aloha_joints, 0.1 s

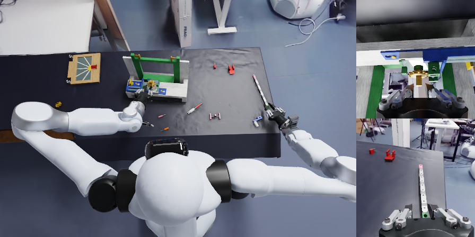R joints 7 -7 -92 89 82 26 -16, 410 -564 35, 86 13 -49, 17 -98 6, 29. L joints 136 44 -73 -125 75 19 50, 533 97 160, 83 -22 -50, 25 97 -1, 22. Camera -28 -21 1167, 34 -2 -94, -9 -100 -1
[2.368, 0.770, -1.276, -2.184, 1.314, 0.338, 0.880, 0.25, 0.128, -0.128, -1.612, 1.552, 1.424, 0.453, -0.279, 0.33]

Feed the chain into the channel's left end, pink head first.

[2.368, 0.770, -1.276, -2.184, 1.314, 0.338, 0.880, 0.25, 0.126, -0.117, -1.622, 1.518, 1.451, 0.470, -0.309, 0.34]
